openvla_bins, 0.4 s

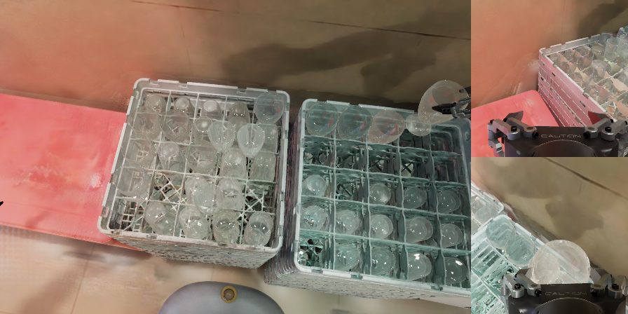R 496 -134 768, -29 -12 95, 85 -49 19, 87. L -560 73 748, 52 -36 77, 79 55 -27, 101. Camera 1667, 0 -37 -93

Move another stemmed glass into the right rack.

143 144 173 127 128 129 184 128 128 128 128 128 128 255
